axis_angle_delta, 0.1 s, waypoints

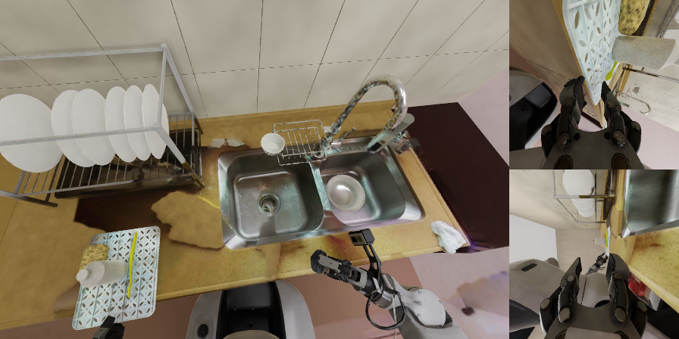R 213 -167 105, 44 90 3, 1 3 -100, 47. L 69 381 19, 83 -8 -55, 54 -4 84, 27. Camera 235 13 637, 41 -4 -91, -3 -100 3

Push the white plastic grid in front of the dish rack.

right position: 0.0 0.0 0.0; rotation: -0.01 -0.60 -0.80 0.5; gripper: 4.8
left position: 2.0 0.3 0.6; rotation: 0.51 -0.81 0.29 1.6
